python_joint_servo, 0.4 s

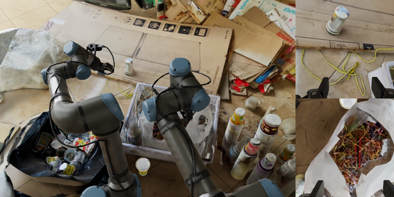R joints -55 -73 -96 -102 85 263, 379 -111 394, 5 -5 -100, 74 67 0, 88. L joints -57 -115 -83 -65 57 37, 718 324 225, 39 -42 -82, -19 -91 37, 68. Camera -342 -108 1419, 60 11 -79, 19 -98 0
right.servo_j([-0.952, -1.266, -1.667, -1.787, 1.477, 4.596])
right.gripper.move(0.088)
left.servo_j([-0.995, -2.000, -1.457, -1.143, 0.998, 0.649])
left.gripper.move(0.068)

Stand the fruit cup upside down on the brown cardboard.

right.servo_j([-0.956, -1.265, -1.656, -1.798, 1.477, 4.592])
right.gripper.move(0.087)
left.servo_j([-0.867, -1.839, -1.568, -1.451, 1.092, 0.426])
